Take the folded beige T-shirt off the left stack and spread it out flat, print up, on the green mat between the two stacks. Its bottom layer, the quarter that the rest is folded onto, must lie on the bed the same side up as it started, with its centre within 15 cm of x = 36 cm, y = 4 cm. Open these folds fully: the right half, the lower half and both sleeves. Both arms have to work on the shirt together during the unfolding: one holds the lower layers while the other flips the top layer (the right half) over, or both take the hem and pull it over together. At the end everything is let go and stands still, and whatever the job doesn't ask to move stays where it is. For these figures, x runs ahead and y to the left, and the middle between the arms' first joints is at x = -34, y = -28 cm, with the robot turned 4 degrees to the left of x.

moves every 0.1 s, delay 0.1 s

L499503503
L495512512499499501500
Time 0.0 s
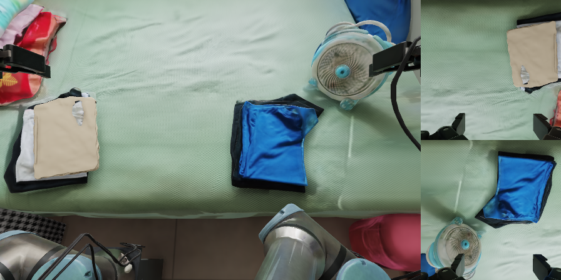C564 R583588325499589546400498501087 L410587328501588547400501501087

L488526524499498502500
L477544537498496503500
L464564547497494504500
L450584552496493504500
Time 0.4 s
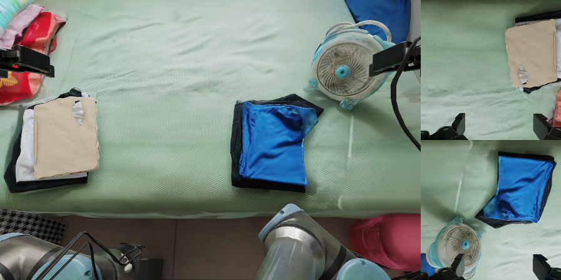C564 R583588325499589546400498501087 L407592333499589546400499499087

L435602551496492505500
L445583538496493504500
L434594529496493504500
L425602517495492504500
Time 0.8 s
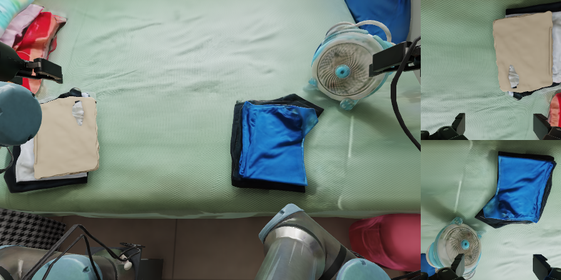C564 R583588325499589546400498501087 L395613345493590543400495493087

L439583510496494503500
L430593500496493503500
L426598488496493502500
L421605476495492502500
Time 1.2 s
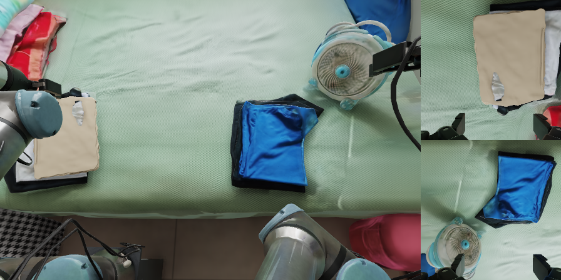C564 R583588325499589546400498501087 L379635348488591539401492488087

L437583477496494502500
L441580470496494502500
L448571466497495502500
L455564465497495501500
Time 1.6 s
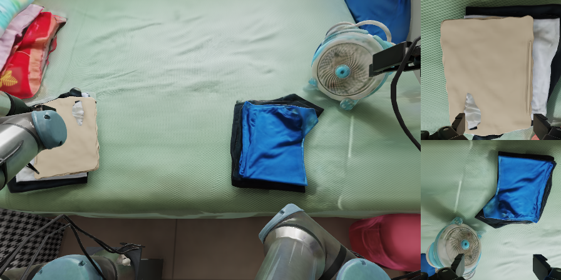C564 R583588325499589546400498501087 L362657343484592535402490482087

L465551470498496501500
L477534478498497500500
L486520486
L493510493
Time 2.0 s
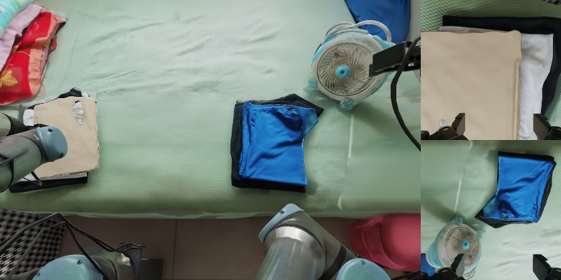C564 R583588325499589546400498501087 L353670336482593533403489479087

L497505496
L498503498
L499501499
hold
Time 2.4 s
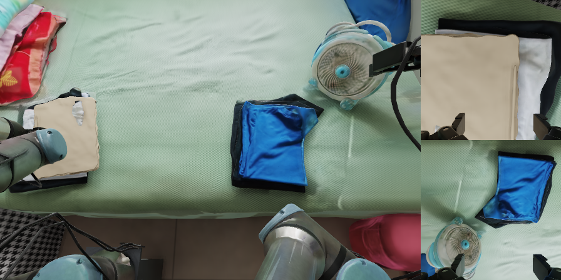C564 R583588325499589546400498501087 L352671334482593532403489479087

hold
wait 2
L497505501500501500460
L493509501500501500460
L490513501500501500460
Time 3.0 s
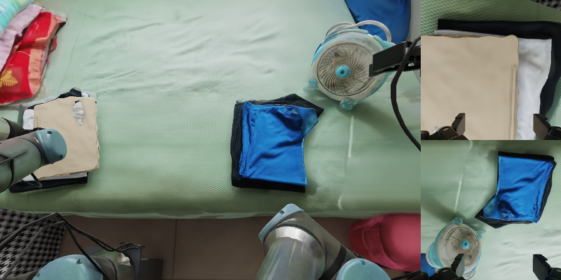C564 R583588325499589546400498501087 L352672334482593532403489479087

L486515501
L483515500501500500460
L481514500501500500462
L485511500501500500473
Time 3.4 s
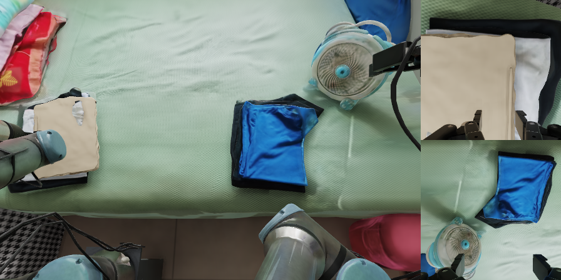C564 R583588325499589546400498501087 L349675334483593532403489479047

L486511500500500501473
L487511500500500501487
L488511501
L488511501
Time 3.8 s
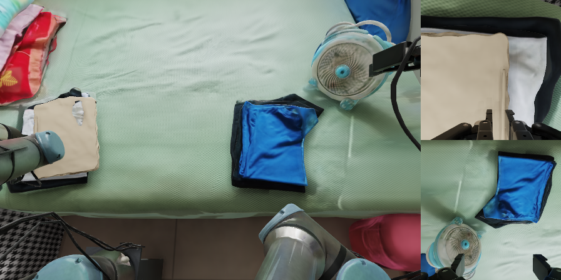C564 R583588325499589546400498501087 L345678334482593532403489479020

L490512501
L493512502
L495512502
L497509502
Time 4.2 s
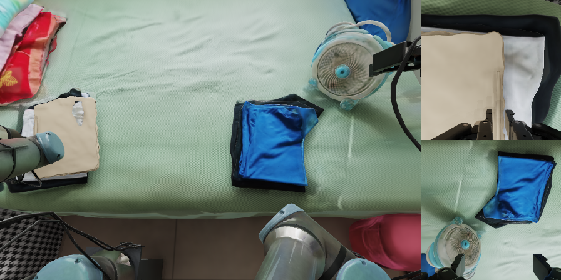C564 R583588325499589546400498501087 L343681334482593532403488479020

L497509502
L498508502
L498506502
L499506502
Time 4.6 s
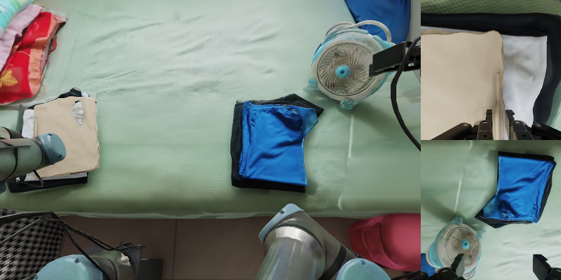C564 R583588325499589546400498501087 L342684334482593532403488479020

L499505502
L499504502
L499503501
L499502501
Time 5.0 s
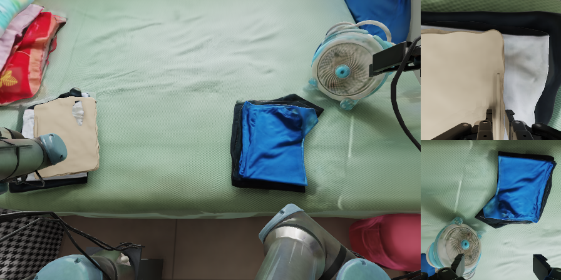C564 R583588325499589546400498501087 L342685335482593532403488479020

hold
L500501501500500500480
L500501501500500500480
L500501501500500500480
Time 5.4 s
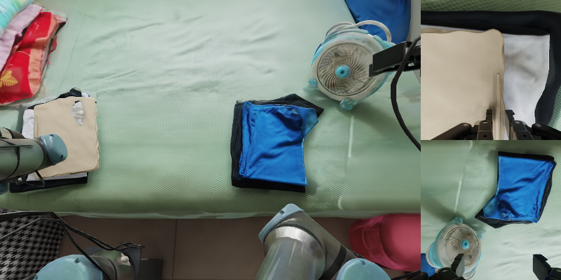C564 R583588325499589546400498501087 L342685335482593533403488479020

L500500501
L500501500500500499493
L500501500500500499494
L500501500500500499494
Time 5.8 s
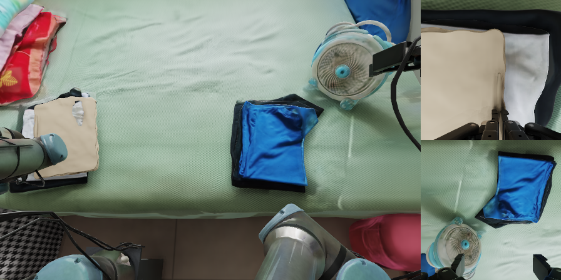C564 R583588325499589546400498501087 L342685335482593533403488479006

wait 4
L500498499
L500496499
L500491499
L500486499
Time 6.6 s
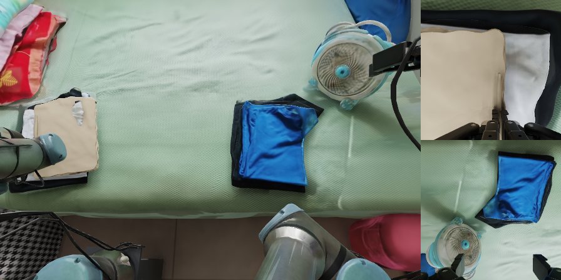C564 R583588325499589546400498501087 L342685335482593533403489479005

L500487500
L500489501
L500493501
L500496501
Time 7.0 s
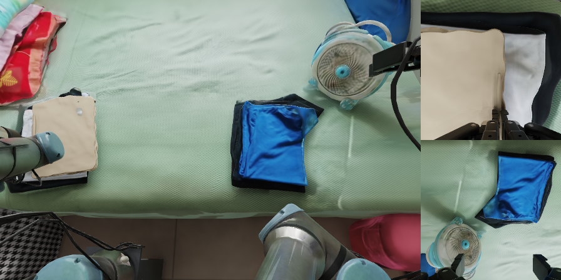C564 R583588325499589546400498501087 L342683335483593533403489479005

L500497501
L500498501
L500498501
hold
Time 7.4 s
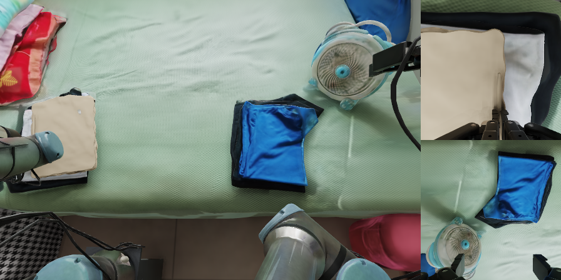C564 R583588325499589546400498501087 L342682335483593533403489479005

hold
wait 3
L506501501
L512501502
L517502503
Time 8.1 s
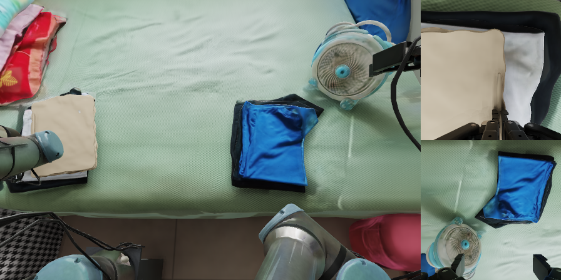C564 R583588325499589546400498501087 L342681335482593533403489479005

L521502503
L523502503
L524502504
L524502504
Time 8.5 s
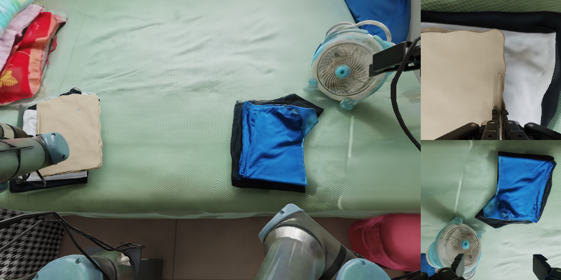C564 R583588325499589546400498501087 L347682336482593533403489479005

L524502504
L524502504
L524502504
L525502504
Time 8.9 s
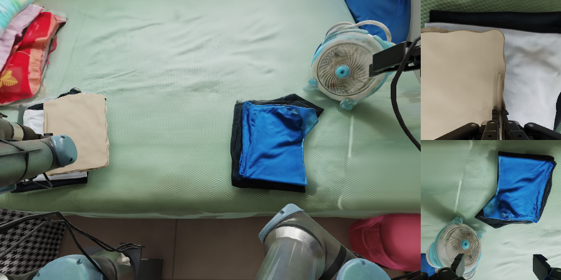C564 R583588325499589546400498501087 L353682337482593533403489479005

L525502504
L525501503
L524501503
L524501503
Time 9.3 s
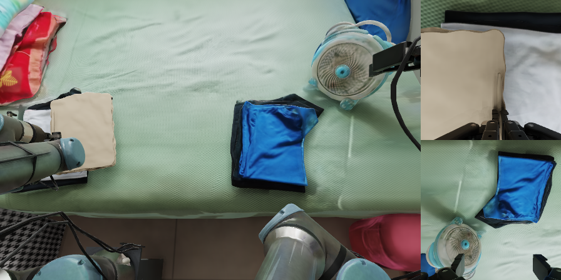C564 R583588325499589546400498501087 L358683338482593533403489479005

L524502504
L524502504
L525502504
L525502504
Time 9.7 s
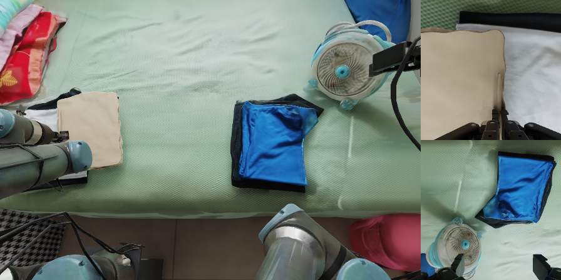C564 R583588325499589546400498501087 L364683339482593533403489479005

L525502504
L524502504
L523503506
L523503508499501500495
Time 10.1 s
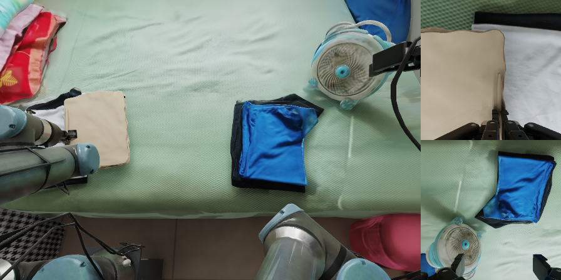C564 R583588325499589546400498501087 L370683340482593533403489479005

L522504510
L522504511
L522505511498502499495
L521505512
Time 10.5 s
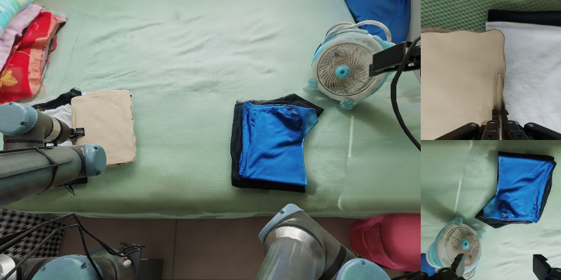C564 R583588325499589546400498501087 L376684343483593532403489480005

L521506511
L519507513498502499495
L518507514498503499495
L517508516498503498495
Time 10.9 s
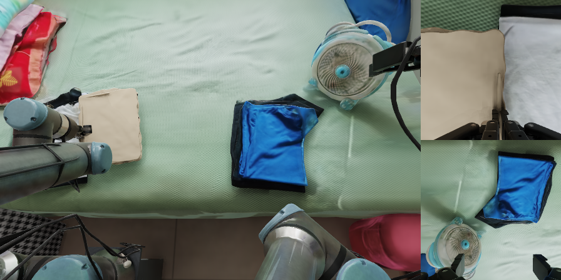C564 R583588325499589546400498501087 L381685346484594532402489482005

L516508517497504498495
L516509517497504498495
L515509518497504498495
L515509518497504498495
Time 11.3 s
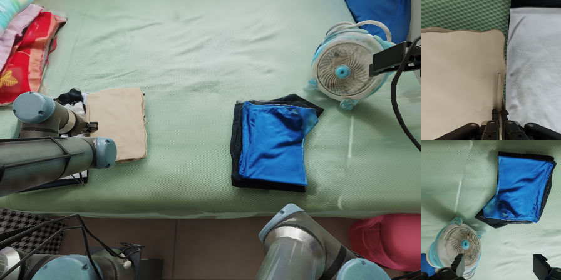C564 R583588325499589546400498501087 L384687350486594530402490485005

L514509518497504498495
L513509519497504498495
L512509519497504498495
L512509520496504498495
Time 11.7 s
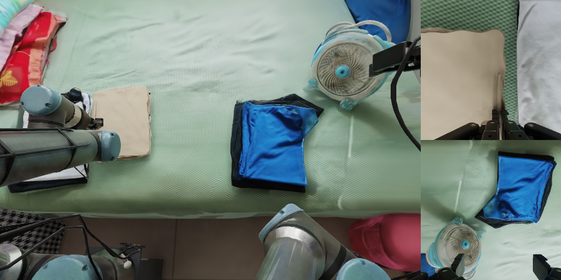C564 R583588325499589546400498501087 L388689354489595528401492488005

L511510520496504497495
L511510520496504497495
L511510520497504497495
L510509521497504498495
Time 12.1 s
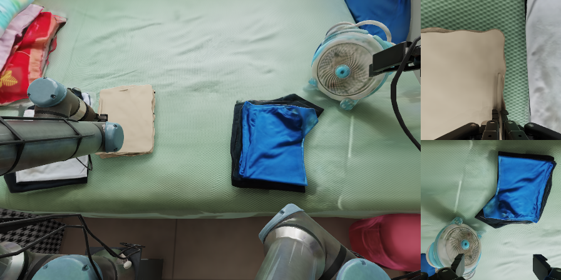C564 R583588325499589546400498501087 L390690359491596526401493492005

L509509521497504498495
L509509521497504498495
L509508521497504498495
L509508521497504498495
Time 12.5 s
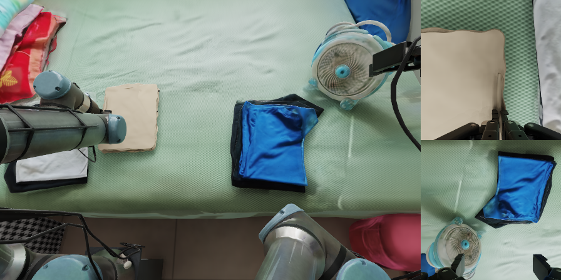C564 R583588325499589546400498501087 L393692364494597524400495495005

L509508522497504498495
L509508522496504498495
L509508522497504498495
L508507522497504498495
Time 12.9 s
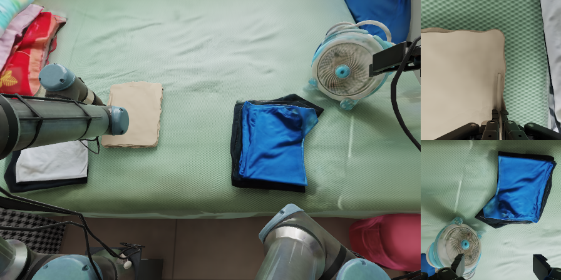C564 R583588325499589546400498501087 L395694370496597522400496498005

L508507522497503498495
L508506522497503498495
L508506523498503498495
L508506523498503498495
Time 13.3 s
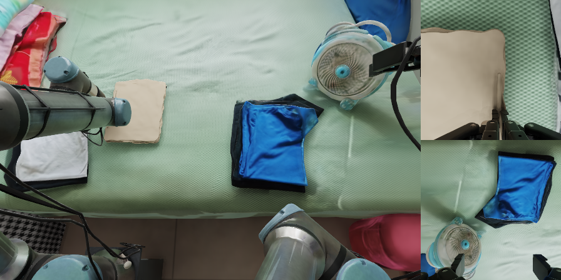C564 R583588325499589546400498501087 L397695375498598520400498501005

L508506523498503498495
L508505523498502499495
L507505523
L507504523
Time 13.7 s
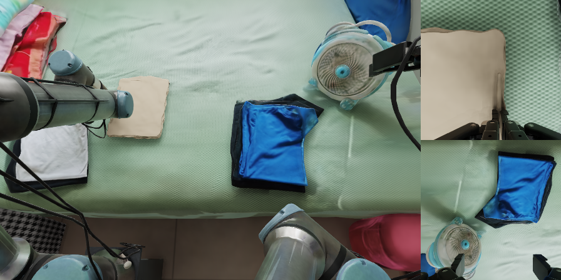C564 R583588325499589546400498501087 L399696381500598519400500503005

L507504523
L507503523
L507503523
L507503523
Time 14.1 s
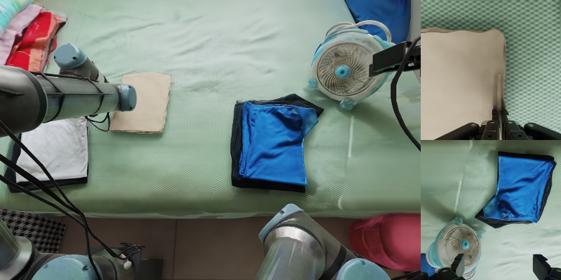C564 R583588325499589546400498501087 L400697387500598518400500504005

L507502523
L506501523
L506501523
L506500523
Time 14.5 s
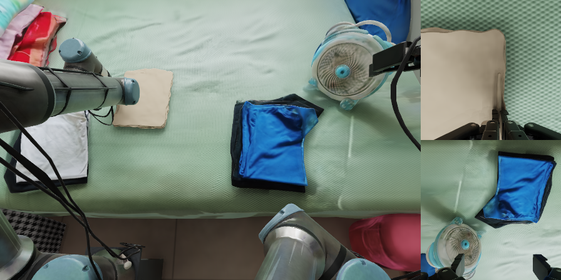C564 R583588325499589546400498501087 L402697392500598518400500504005

L506500523500501501495
L506500523
L505500523
L505497522500500503495
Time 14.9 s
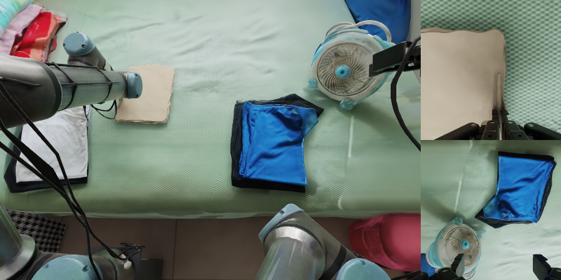C564 R583588325499589546400498501087 L403696398500598518400499504005

L505493521500500505495
L505490520500500507495
L505488519500500508495
L505487519500500509495
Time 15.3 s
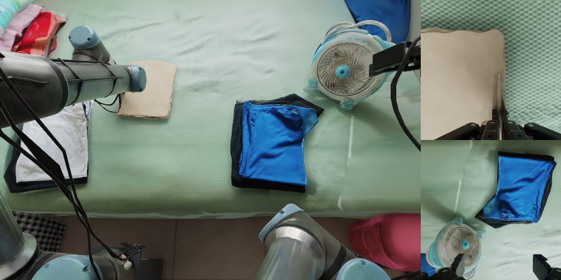C564 R583588325499589546400498501087 L405695403497598518400496504005

L506487518500500509495
L505488517500500508495
L506486514500500509495
L506484511500500511495
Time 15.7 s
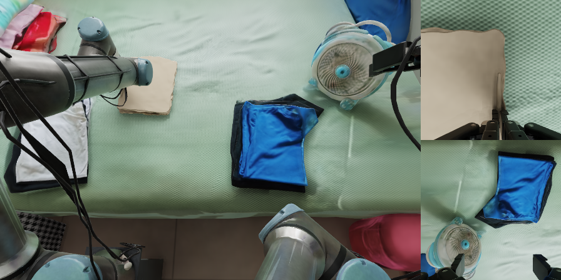C564 R583588325499589546400498501087 L406691408489598519401488504005

L506481508501500512495
L507479507501500513495
L507477506501500513495
L507477504501500513495
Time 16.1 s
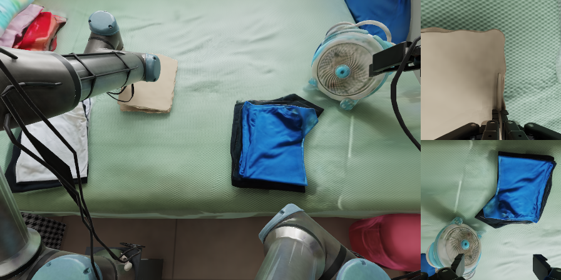C564 R583588325499589546400498501087 L407687410480596519402479504005

L508477502501500514495
L508476501501500514495
L509476500501500514495
L510477500501500514495
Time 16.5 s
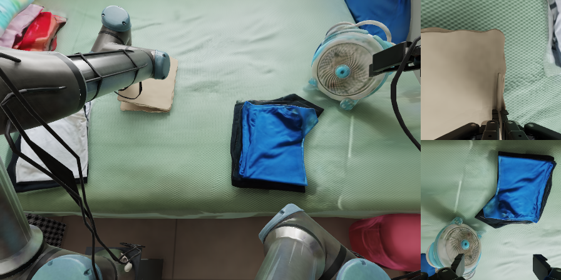C564 R583588325499589546400498501087 L409682411469593519405468504005

L510477500501500514495
L511477500501500514495
L511477499501500514495
L512478499501500514495
